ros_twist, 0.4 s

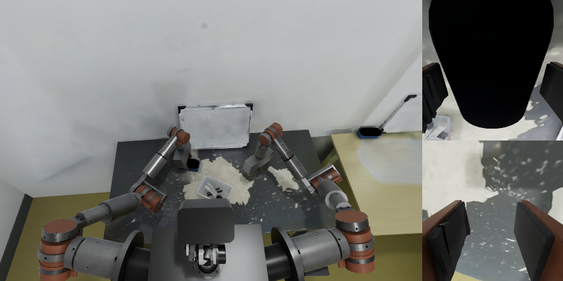R 440 -249 130, -1 0 -100, 57 -82 -1, 35. L 543 107 53, -3 -18 -98, 98 -21 0, 72. Camera -132 -4 1270, 56 -2 -83, -3 -100 0

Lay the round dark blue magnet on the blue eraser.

right_twist: {linear: {x: 0.000, y: 0.000, z: 0.000}, angular: {x: 0.00, y: 0.00, z: 0.00}}
right_gripper: {position: 0.035}
left_twist: {linear: {x: 0.006, y: 0.020, z: 0.083}, angular: {x: 0.00, y: 0.00, z: 0.00}}
left_gripper: {position: 0.071}
